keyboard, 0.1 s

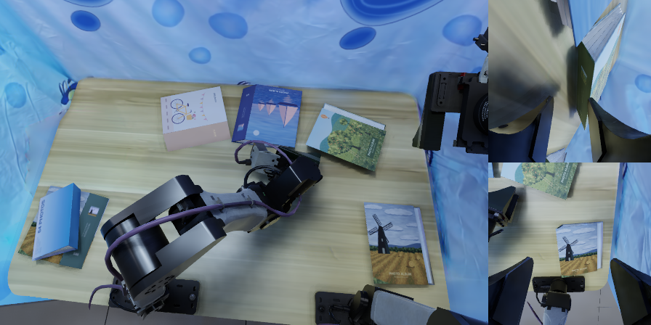R 296 416 195, 6 88 46, 99 -1 -11, 87. L 140 688 269, 35 55 76, 26 -84 48, 38. Camera 723, -4 93 37, 100 4 0

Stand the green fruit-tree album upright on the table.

-
